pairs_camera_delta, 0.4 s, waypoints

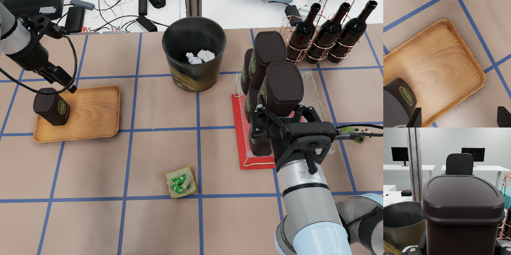R 191 -66 551, -2 -81 59, 100 -4 -2, 65. L -375 -122 723, 16 43 89, 86 38 -34, 87. Camera 804, -4 -42 -91

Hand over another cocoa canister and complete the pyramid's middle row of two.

R: position x=+0 y=+0 z=+0 grip=-40 | L: position x=-111 y=+12 z=+66 rotation rx=-1.9 ry=-18.4 rz=-23.1 grip=+1
